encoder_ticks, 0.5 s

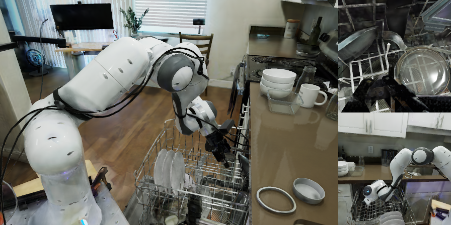R joints -6 53 14 -96 -76 126 -54, 662 -54 -196, 17 -65 -74, -90 -40 14, 69. Camera -30 -507 493, 52 71 -48, 81 -59 1
1981,2650,2210,954,1182,3482,1435,69

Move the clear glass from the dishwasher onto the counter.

1953,2472,2264,858,1279,3433,1368,29
